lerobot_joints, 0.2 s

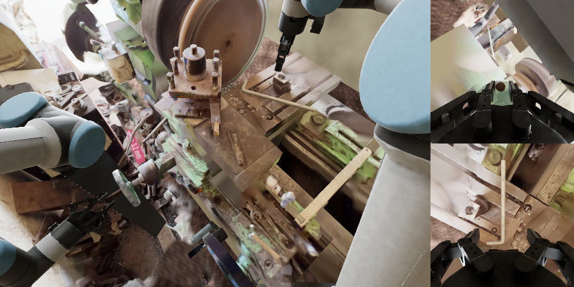R joints -152 -57 71 -104 -90 111, 570 -26 176, 0 -1 -100, -99 -12 0, 85. L joints -355 -43 135 -102 -81 40, -62 298 -80, 98 -7 -18, 16 77 62, 26. Camera -73 -130 603, 48 27 -84, 49 -87 0
{"right_j1.pos": -152.4, "right_j2.pos": -56.8, "right_j3.pos": 71.3, "right_j4.pos": -104.5, "right_j5.pos": -90.2, "right_j6.pos": 110.6, "right_grip.pos": 100, "left_j1.pos": -355.1, "left_j2.pos": -42.7, "left_j3.pos": 134.6, "left_j4.pos": -102.2, "left_j5.pos": -81.4, "left_j6.pos": 40.2, "left_grip.pos": 30}

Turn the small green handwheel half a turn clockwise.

{"right_j1.pos": -152.4, "right_j2.pos": -56.8, "right_j3.pos": 71.3, "right_j4.pos": -104.5, "right_j5.pos": -90.2, "right_j6.pos": 110.6, "right_grip.pos": 100, "left_j1.pos": -354.9, "left_j2.pos": -43.0, "left_j3.pos": 134.6, "left_j4.pos": -100.2, "left_j5.pos": -83.4, "left_j6.pos": 50.7, "left_grip.pos": 30}
